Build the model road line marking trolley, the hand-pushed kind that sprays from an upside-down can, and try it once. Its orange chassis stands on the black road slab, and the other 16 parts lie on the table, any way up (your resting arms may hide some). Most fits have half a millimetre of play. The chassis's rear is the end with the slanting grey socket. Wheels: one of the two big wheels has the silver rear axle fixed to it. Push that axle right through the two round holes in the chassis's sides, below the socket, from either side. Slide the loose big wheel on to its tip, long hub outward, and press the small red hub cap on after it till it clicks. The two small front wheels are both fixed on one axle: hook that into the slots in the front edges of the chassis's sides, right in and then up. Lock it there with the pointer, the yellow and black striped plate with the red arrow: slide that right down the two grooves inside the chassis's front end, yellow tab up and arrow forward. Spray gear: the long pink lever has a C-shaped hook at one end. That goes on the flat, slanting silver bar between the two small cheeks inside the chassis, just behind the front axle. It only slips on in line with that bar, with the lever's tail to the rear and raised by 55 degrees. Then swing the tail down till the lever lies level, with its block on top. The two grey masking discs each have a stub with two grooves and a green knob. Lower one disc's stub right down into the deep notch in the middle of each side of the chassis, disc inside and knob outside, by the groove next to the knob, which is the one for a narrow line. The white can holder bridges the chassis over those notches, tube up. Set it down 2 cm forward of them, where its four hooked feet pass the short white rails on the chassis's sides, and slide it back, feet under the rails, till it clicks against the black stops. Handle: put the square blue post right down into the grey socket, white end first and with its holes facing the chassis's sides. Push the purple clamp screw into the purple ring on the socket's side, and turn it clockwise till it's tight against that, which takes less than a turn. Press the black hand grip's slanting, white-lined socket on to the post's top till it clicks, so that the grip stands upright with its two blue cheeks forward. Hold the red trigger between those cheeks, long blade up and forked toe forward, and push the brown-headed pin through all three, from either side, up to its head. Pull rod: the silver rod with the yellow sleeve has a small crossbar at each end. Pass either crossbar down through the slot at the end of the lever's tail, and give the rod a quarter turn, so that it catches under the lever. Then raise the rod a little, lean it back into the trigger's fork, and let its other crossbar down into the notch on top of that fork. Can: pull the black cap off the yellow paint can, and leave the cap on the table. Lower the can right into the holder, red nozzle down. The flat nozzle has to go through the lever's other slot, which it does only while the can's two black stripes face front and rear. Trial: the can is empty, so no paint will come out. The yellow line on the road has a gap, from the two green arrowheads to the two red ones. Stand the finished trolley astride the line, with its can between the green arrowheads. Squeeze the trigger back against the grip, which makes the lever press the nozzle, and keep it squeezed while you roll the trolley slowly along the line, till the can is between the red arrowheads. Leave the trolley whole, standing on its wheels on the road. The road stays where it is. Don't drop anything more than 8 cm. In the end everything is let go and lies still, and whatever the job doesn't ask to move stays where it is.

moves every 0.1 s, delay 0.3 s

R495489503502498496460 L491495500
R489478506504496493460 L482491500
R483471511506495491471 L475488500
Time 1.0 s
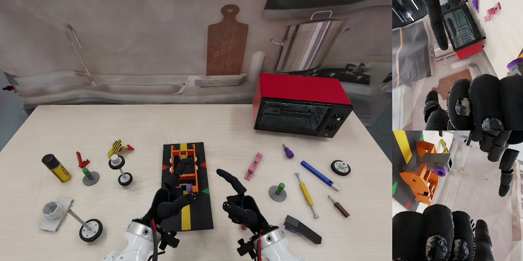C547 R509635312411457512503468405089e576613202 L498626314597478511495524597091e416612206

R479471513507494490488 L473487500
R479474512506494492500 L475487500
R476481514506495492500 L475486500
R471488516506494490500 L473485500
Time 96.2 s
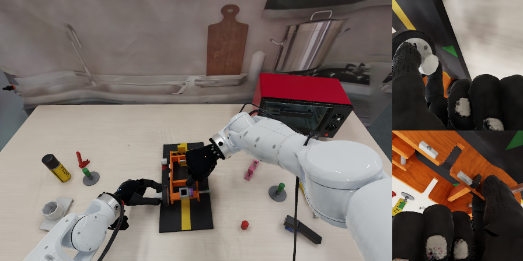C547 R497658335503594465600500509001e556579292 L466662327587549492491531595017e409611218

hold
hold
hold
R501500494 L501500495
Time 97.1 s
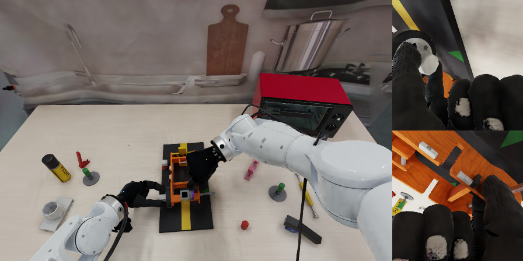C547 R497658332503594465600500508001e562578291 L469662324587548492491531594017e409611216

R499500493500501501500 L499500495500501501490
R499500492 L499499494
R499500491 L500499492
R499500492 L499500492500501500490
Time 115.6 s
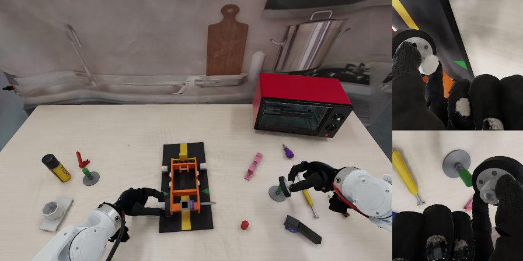C547 R565648329413549500471448420017e620562238 L469662319587549491492531595017e407609212

R470502497501499510490
R464504495500498512490
R479503496500499508490
R480506497501500507490
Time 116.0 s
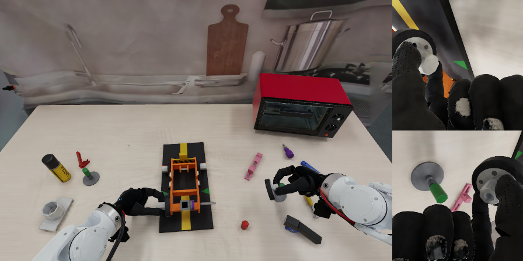C547 R553649327407537498480445419017e618567239 L469662319587549491492531595017e407609212

R473507497501500510490
R464510493500498513490
R480507496500499507490
R483512497500499507490
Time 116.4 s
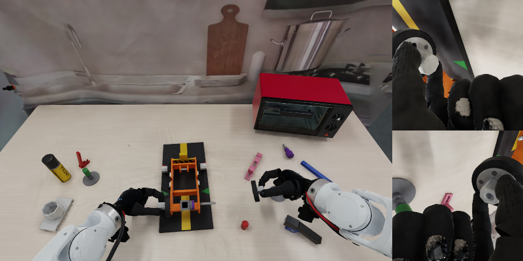C547 R544650326404526497487444418017e617571241 L469662319587549491492531595017e407609212

R480516498501500509490
R478519495499499509490
R484516497499499507490
R492509500500500504490
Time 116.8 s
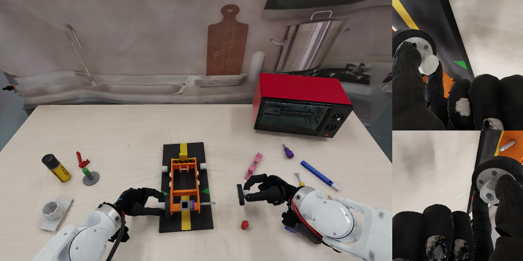C547 R532655324401511495498444417017e613579244 L469662319587549491492531595017e407609212

R493507499500500502490
R492506499500500502490
R491506498500500503490e493512498
R493506499e494510498
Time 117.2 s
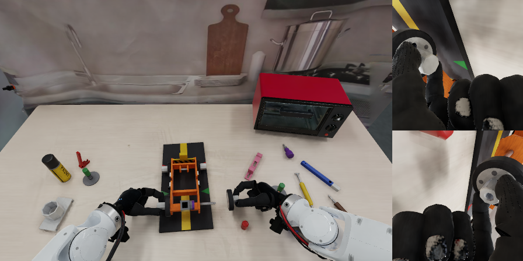C547 R527659323400504494503443418017e609585246 L469662319587549491492531595017e407609212

R494504500501500502490
R494503501
R495504501500500501490
R495504500500500502490
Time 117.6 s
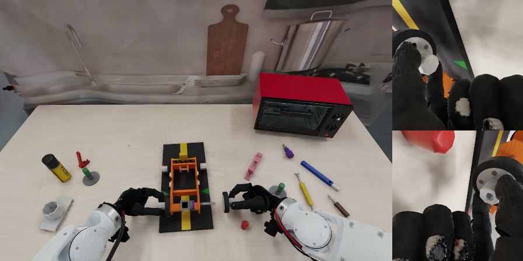C547 R523661322400500494505443418017e607589246 L469662319587549491492531595017e407609212

R496503499
R499502499
hold
hold
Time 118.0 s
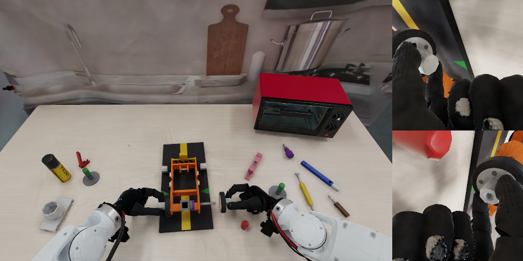C547 R521663322400498493507444418017e606590247 L469662319587549491492531595017e407609212

hold
R500501501493500500490
R500501501486499500490
R500498503484498501490
R500497505484498501490
R501498505484499500490
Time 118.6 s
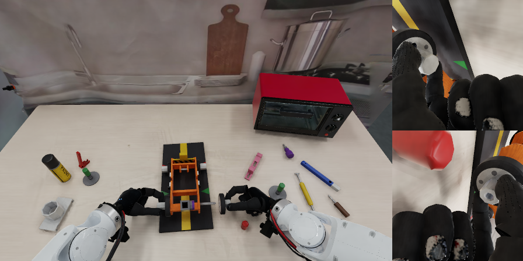C547 R521664322400497494507437422017e605590247 L469662319587549491492531595017e407609212

R500498505484499501490
R500498504491499501490
R500498505
R500498502
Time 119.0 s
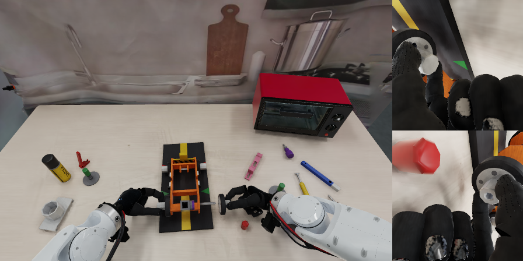C547 R521664322401494492510418444017e606588250 L469662319587549491492531595017e407609212

R499498502
R500498502
R500498502
hold
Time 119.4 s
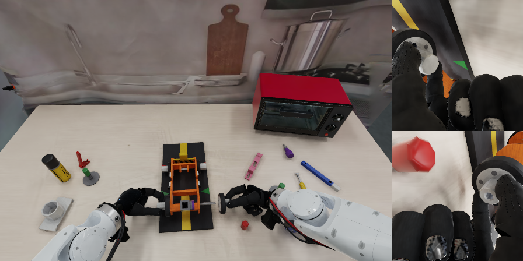C547 R521664322401494492510417445017e605588251 L469662319587549491492531595017e407609212

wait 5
R497500500
R494500500
R492499499
R492499499
